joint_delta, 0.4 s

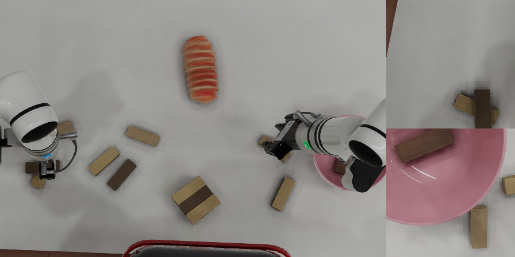R joints 35 89 -133 -89 55 58 177, 346 -133 83, 21 29 -93, -82 58 0, 36. L joints -45 -79 147 87 -63 -74 -154, 283 291 82, -3 16 -99, 99 12 -1, 36. Camera 104 15 1061, 25 1 -97, 4 -100 0

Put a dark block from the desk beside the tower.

R499499498503502504499501 L502502500497504502503501
